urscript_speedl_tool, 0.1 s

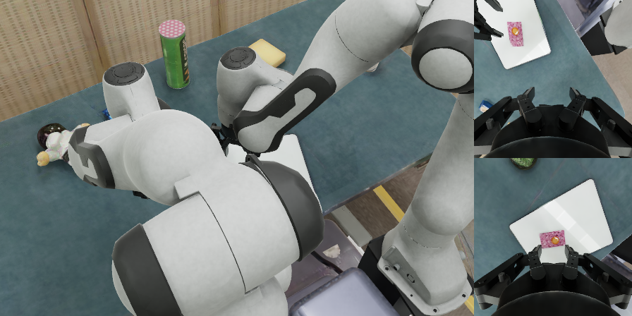R 1 1019 733, 0 100 1, 95 1 -30, 52. L -190 937 609, 0 100 1, -16 1 -99, 76. Camera 1121, 0 82 58, 100 0 0

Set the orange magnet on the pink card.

speedl(in_tool([0.000, 0.000, 0.000, 0.00, 0.00, 0.00]), a=5) # right
rq_move(98) # right
speedl(in_tool([0.000, 0.000, 0.000, 0.00, 0.00, 0.00]), a=5) # left
rq_move(27) # left
